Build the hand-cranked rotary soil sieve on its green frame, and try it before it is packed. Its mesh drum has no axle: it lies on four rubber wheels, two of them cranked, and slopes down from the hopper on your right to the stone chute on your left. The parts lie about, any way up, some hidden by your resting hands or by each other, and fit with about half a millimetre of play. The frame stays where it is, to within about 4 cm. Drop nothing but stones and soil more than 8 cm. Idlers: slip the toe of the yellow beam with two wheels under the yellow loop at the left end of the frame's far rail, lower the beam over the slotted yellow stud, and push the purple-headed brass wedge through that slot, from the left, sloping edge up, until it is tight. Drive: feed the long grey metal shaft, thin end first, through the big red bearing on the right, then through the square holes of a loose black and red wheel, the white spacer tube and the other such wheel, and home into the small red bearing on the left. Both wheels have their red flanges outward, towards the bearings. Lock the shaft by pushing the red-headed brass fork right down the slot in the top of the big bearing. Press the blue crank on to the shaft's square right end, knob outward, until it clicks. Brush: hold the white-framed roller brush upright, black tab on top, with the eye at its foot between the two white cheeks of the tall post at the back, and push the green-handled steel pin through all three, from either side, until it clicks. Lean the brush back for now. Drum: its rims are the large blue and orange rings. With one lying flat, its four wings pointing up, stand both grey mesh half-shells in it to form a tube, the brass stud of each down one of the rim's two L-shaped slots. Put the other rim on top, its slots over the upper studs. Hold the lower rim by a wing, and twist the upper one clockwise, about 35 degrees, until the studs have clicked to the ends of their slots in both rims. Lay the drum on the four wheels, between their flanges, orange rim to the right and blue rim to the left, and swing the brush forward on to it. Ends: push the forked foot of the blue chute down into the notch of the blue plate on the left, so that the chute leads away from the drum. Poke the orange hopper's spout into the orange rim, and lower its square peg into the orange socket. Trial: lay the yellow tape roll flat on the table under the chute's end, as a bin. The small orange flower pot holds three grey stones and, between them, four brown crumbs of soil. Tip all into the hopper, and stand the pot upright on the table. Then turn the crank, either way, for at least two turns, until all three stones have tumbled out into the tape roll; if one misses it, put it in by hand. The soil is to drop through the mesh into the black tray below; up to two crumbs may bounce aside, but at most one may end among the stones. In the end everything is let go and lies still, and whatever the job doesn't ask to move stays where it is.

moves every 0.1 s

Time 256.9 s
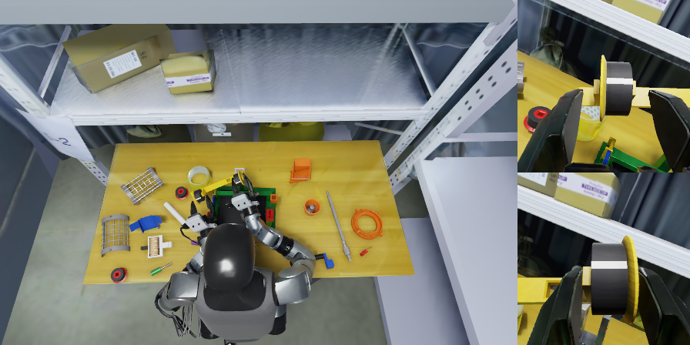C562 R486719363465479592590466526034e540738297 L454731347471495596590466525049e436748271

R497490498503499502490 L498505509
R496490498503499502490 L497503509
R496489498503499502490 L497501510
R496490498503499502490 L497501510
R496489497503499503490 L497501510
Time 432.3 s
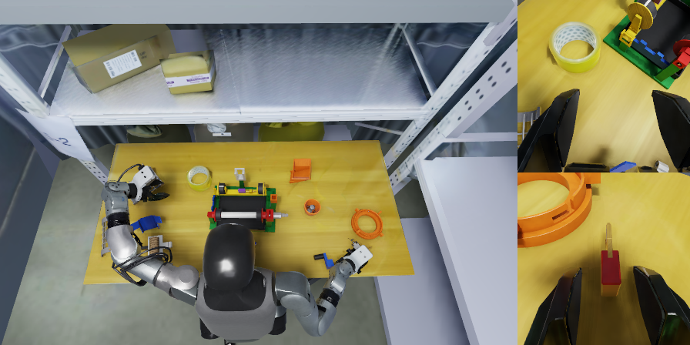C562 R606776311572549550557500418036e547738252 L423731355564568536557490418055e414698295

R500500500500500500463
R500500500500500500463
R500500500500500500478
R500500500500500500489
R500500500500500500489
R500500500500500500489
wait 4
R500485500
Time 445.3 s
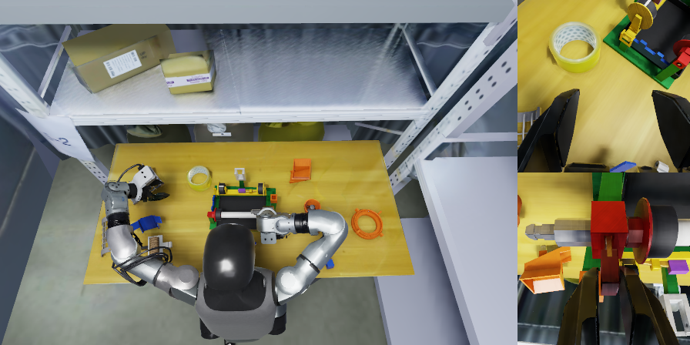C562 R513742339511586550401511504012e553687309 L423731355564568536557490418055e414698295

R500506501
R500506500e497496502
R501506500e496495502
R502507500
R501508499
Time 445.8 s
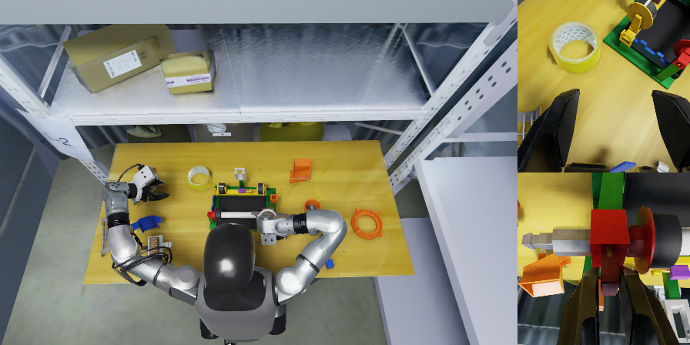C562 R514744339511586550401511504012e552686310 L423731355564568536557490418055e414698295

R500506499
R500505499
R501505499
R501505499
R500505499
R500505499
R501505499
R501505499
R500505499
R500505499
R501505499
R501505499
R500505499
R500503499
R500500500500500500490
R500500500500500500514
R500500500500500500511
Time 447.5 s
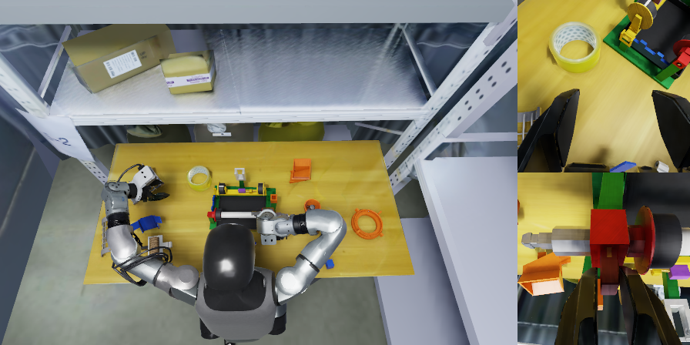C562 R514744339511585551401511503017e552686310 L423731355564568536557490418055e414698295

R500500500500500500507
hold
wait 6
R499488492
R498475484
R506473478497506502500
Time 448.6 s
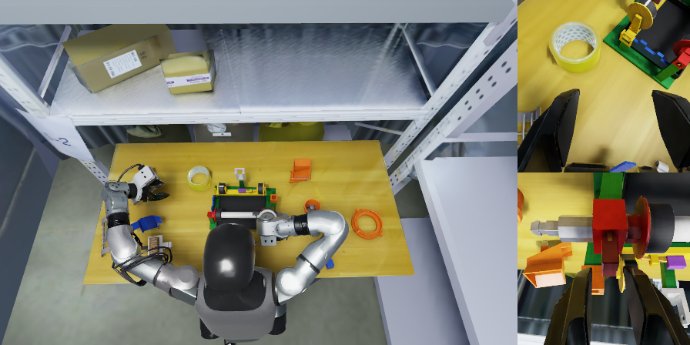C562 R514739337511585552401510504021e553684308 L423731355564568536557490418055e414698295

R516478478495511504500
R525490479491515506540
R526499480489516507540
R526506480488517507533
R525509480488517507514
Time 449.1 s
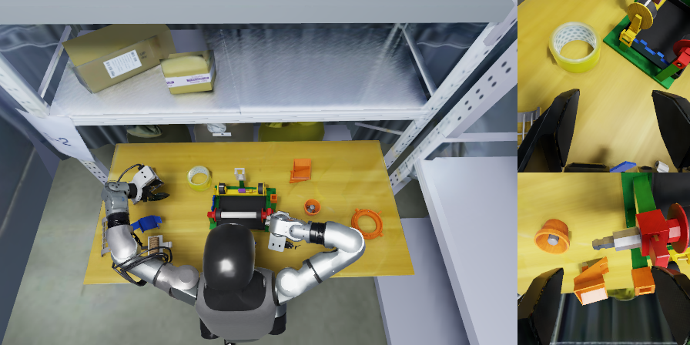C562 R525735329515591538404504528065e561681296 L423731355564568536557490418055e414698295

R524510481488517507505
R524511482487518507500
R525512482487519507500
R525513482488519507500
R524514482489519506500
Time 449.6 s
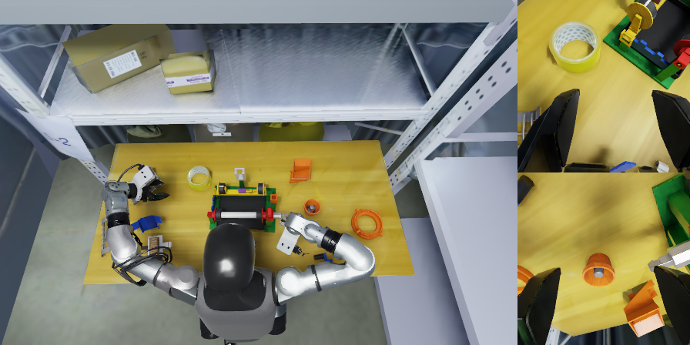C562 R537739322514597518416502554067e566683286 L423731355564568536557490418055e414698295

R524514483489519506500
R525515483489520505500
R525515482489520505500
R525516482490521504500
R525517482490521504500
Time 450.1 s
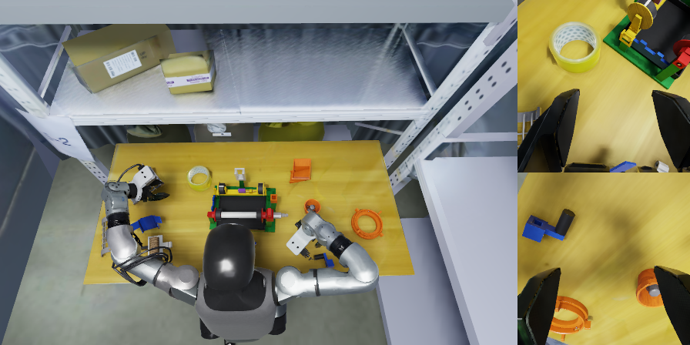C562 R548745316511599500436508577067e568684279 L423731355564568536557490418055e414698295

R526518482491522503500
R527519481491522503500
R528521480492522502500
R528523481493522502500
R519516486496515501500
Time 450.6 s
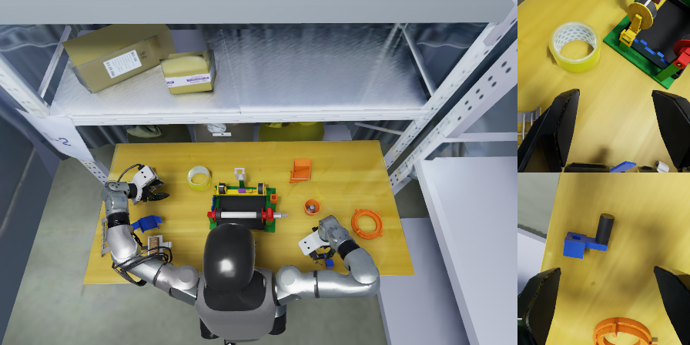C562 R560754309507599486463516592067e568685276 L423731355564568536557490418055e414698295

R516515488497513501500
R514516489498512501500
R515518488497512501500
R512515490498510501500
R508511493498507501500
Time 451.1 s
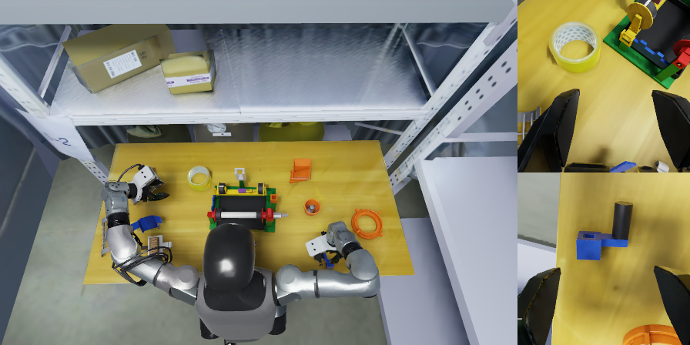C562 R567760306505599483478517596067e569685276 L423731355564568536557490418055e414698295

R504510494499505501500
R502510495499504501500
R501510495499504501500
R501508495499503501500
R501507495
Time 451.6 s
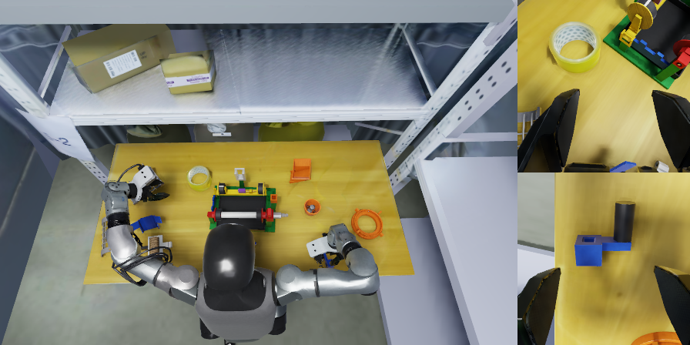C562 R567763305503599484481516597067e569686278 L423731355564568536557490418055e414698295

R501507495
R500508496
R500508496
R500506496
R501503495
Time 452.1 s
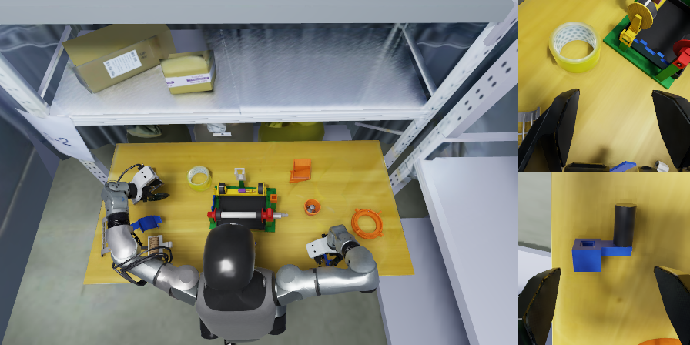C562 R567766305503599484481516597067e569687280 L423731355564568536557490418055e414698295

R501502495
R501502495
R501502495
R500501496
R500501495
R500501496
R500501496
R500501496
R500501496
R500502496
R500501496
R500509495
R500515494
R501518493498501500500
R502511494
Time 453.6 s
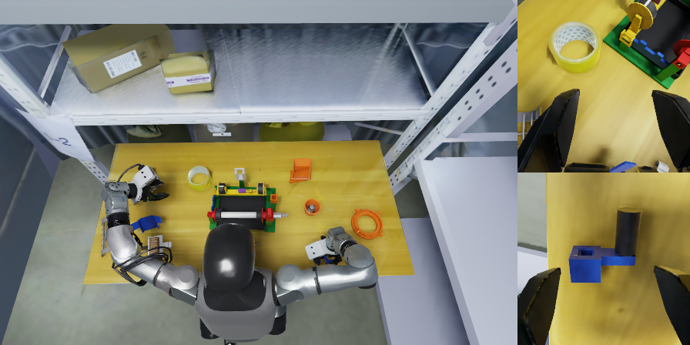C562 R567770305503599484480517597067e569688282 L423731355564568536557490418055e414698295

R502509494
R502509494499501500500
R501510493
R501510493
R502509493
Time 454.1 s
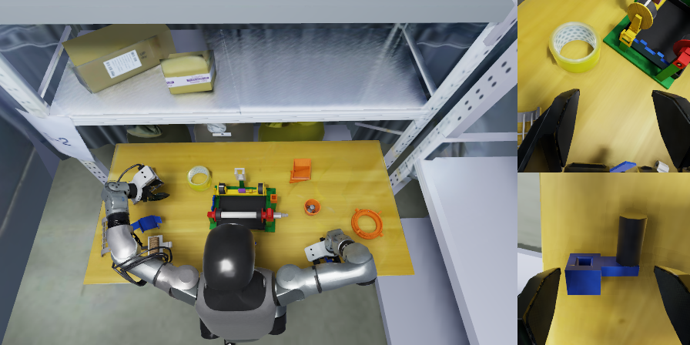C562 R567774304503599484480516596067e569689284 L423731355564568536557490418055e414698295

R502509494
R502508494
R501505494
R501503494
R501502494
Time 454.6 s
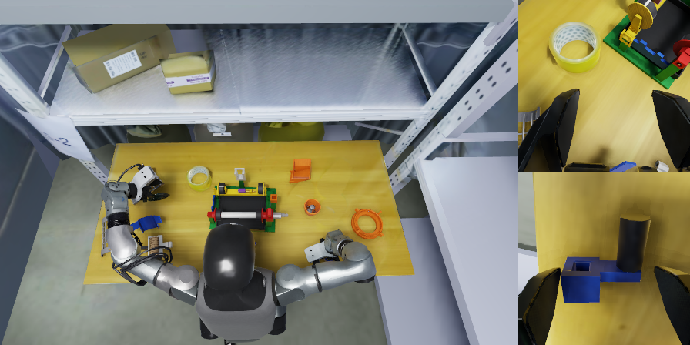C562 R568776304503599484480516597067e569690286 L423731355564568536557490418055e414698295

R501501494
R501501494
R501501494
R501501494
R501501494
R501501494
R501501494
R501501495
R501501495
R501501497
R501501497
R501501498
R500500498
R500500498
R500501498
R500501498
R500500498
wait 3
R500500498500500500460
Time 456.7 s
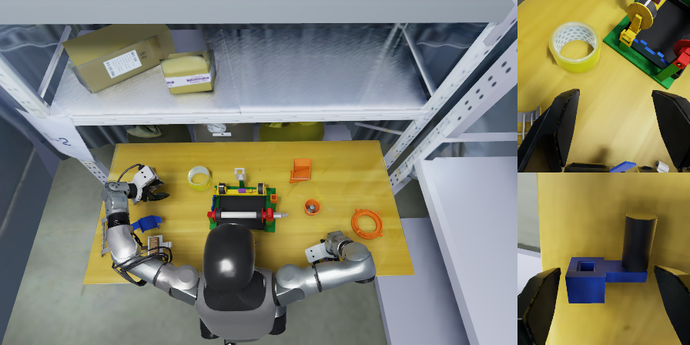C562 R568776303503599483481517597061e569690286 L423731355564568536557490418055e414698295

R500500498500500500460
R500501499500500500460
R500501499500499500460
R501501499500499500460
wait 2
R499500498
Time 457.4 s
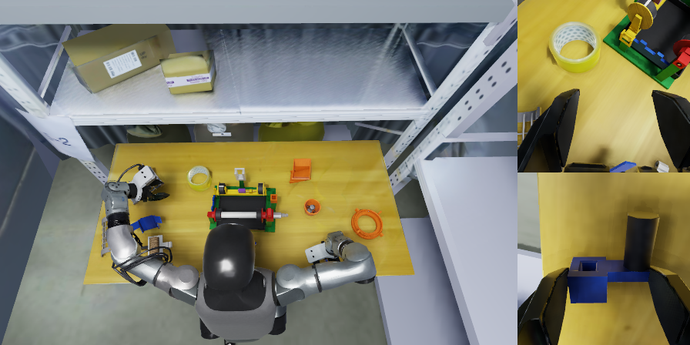C562 R568776303503599484481517597055e569690285 L423731355564568536557490418055e414698295

hold
hold
hold
R501486499
R501471499
R496478516505502501490
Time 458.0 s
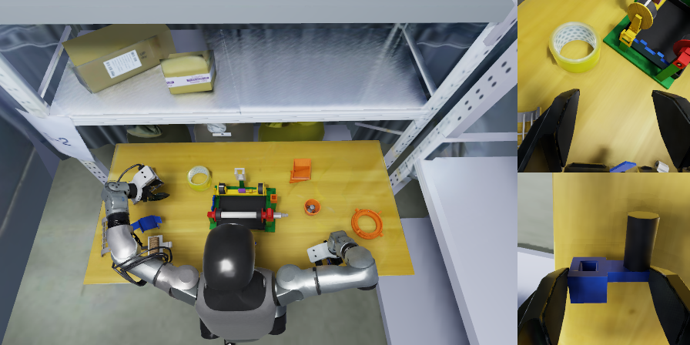C562 R569770303503599485483516597055e569688281 L423731355564568536557490418055e414698295

R491492532511504502490
R494501530510505502490
R494499529512510504490
R492497530513513507490
R489495531514515509490
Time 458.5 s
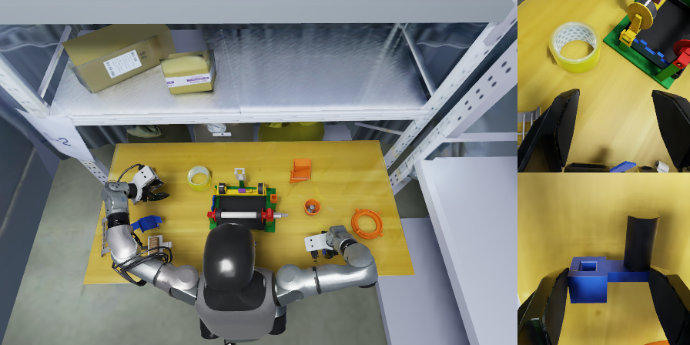C562 R565769314495600500493500600055e569688283 L423731355564568536557490418055e414698295

R489495530514516509490
R488494527514516510490
R488494525513517510490
R488493524513517511490
R489492523512517511490
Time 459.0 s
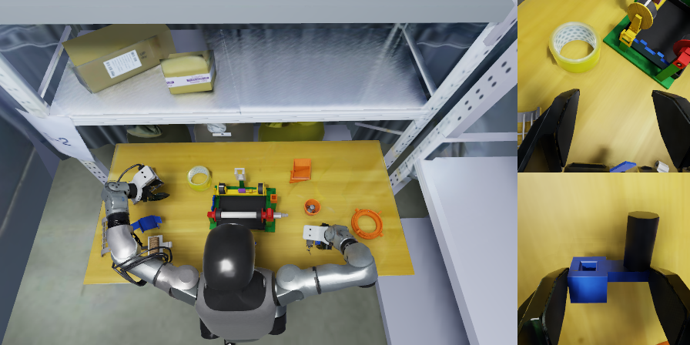C562 R560768322484597518517484597055e569688283 L423731355564568536557490418055e414698295

R489492521512517512490
R489491520512516513490
R489491518512517513490
R490491517512517513490
R491492515511517513490
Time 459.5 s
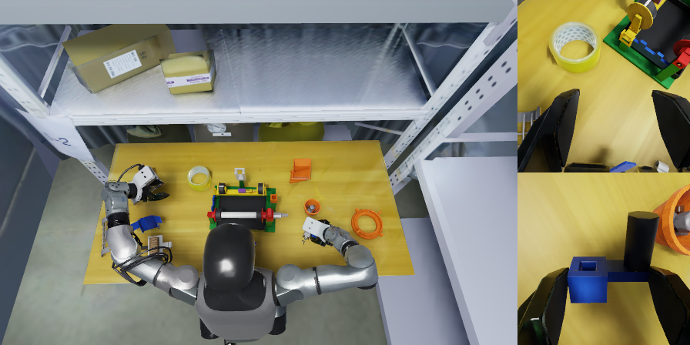C562 R556765330474588540547475585055e569688282 L423731355564568536557490418055e414698295

R491492514510516514490
R492492513510516515490
R493493511509517515490
R493493510509517515490
R493493509509516516490
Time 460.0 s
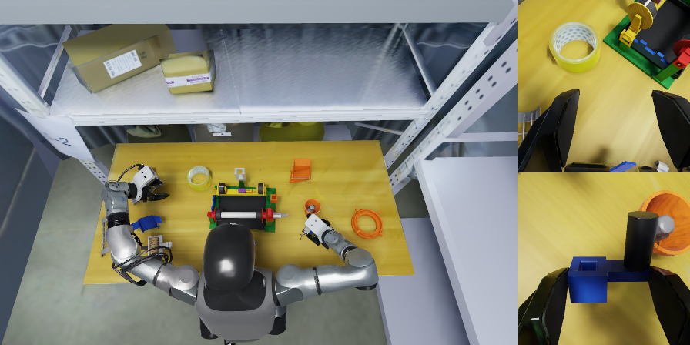C562 R554763333470576557571478567055e569689282 L423731355564568536557490418055e414698295

R493493509509516516490
R494493510509516516490
R494493510508516515490
R494493509507516516490
R495492509507517516490
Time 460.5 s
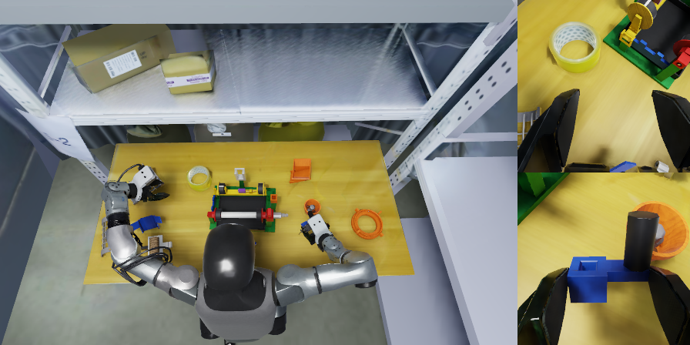C562 R551762335469563571588491546055e570691283 L423731355564568536557490418055e414698295

R495492508506517516490
R495492508506517516490
R495493508506517516490
R496494507506516516490
R497494506507516516490e502513499
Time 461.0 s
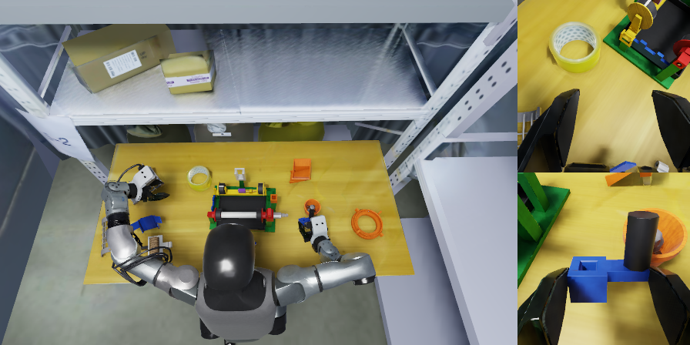C562 R549761337475552582597511523055e570696285 L423731355564568536557490418055e414698295

R499493505507516517490e502514498
R497489509509515517490
R495486514510514517490
R497491508508515517490
R498492506508515517490
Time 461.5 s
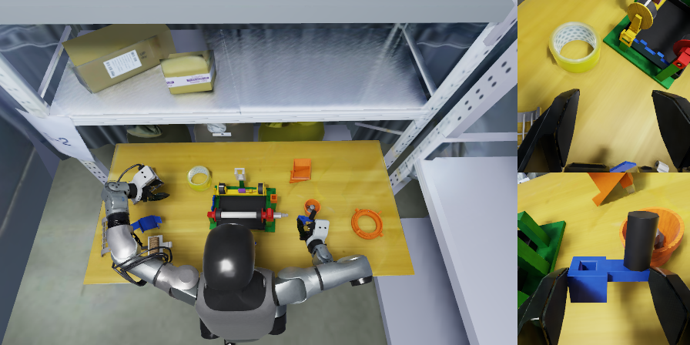C562 R548759338484540590594534502055e570702285 L423731355564568536557490418055e414698295

R498492505508515517490
R499492506507515517490
R498491506507514518490
R496491505506513519490e500514492
R495490505505512519490e500513489
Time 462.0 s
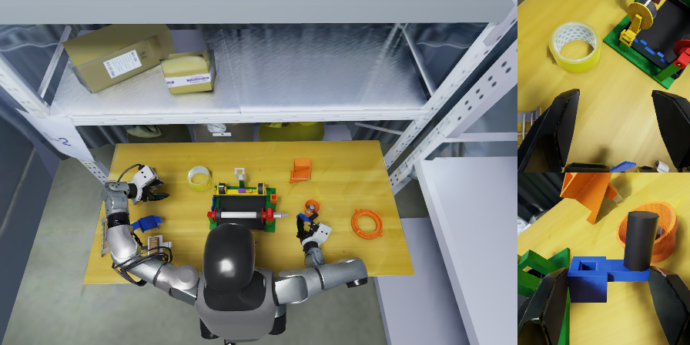C562 R548759338496533594581557483055e569710284 L423731355564568536557490418055e414698295

R493487508506511520490
R490485510507510521490
R492488507506511521490
R493487507507510520490
R492485509508509520490
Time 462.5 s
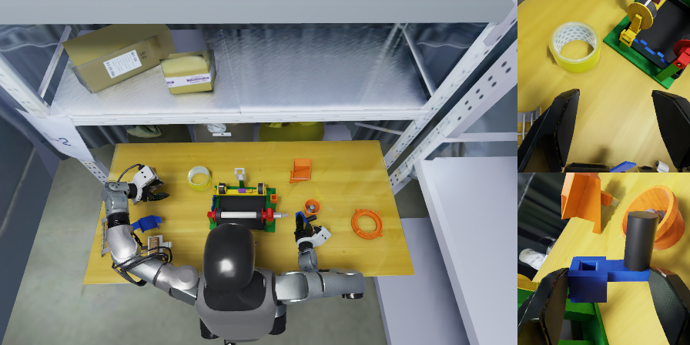C562 R546757339504530595556578473055e569716276 L423731355564568536557490418055e414698295

R493484508508509520490
R492482508508508521490
R492482507507507521490
R492480504507506521490
R491478502507505521490
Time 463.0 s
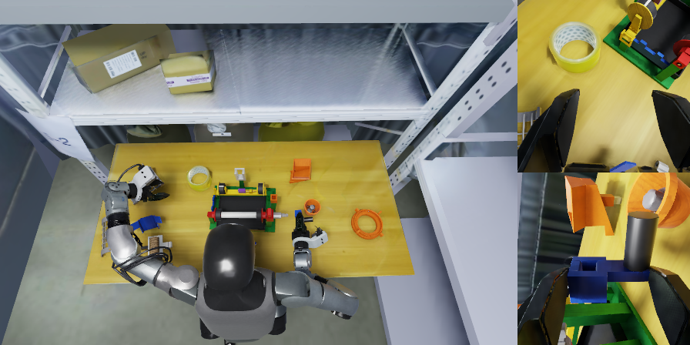C562 R543755339509529595524592470055e565724265 L423731355564568536557490418055e414698295

R491480499506503516490
R493481497506501511490e488507478
R494485496505500507490e490505481
R495486496504500505490
R494488501505499502490
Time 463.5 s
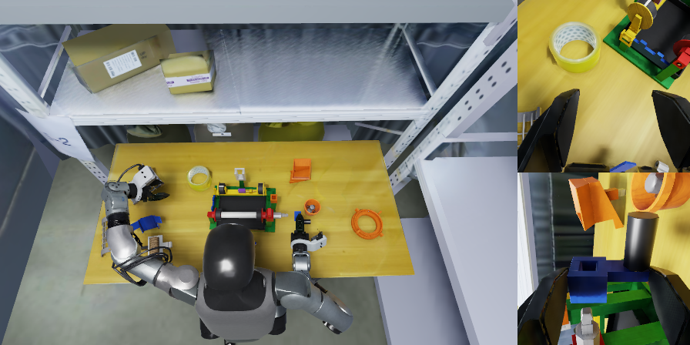C562 R541752336508528596509595472055e561728256 L423731355564568536557490418055e414698295

R494494501504499501490
R494497502503499500490e487510491
R493499501e485511489
R496496502
R498494502503499498490
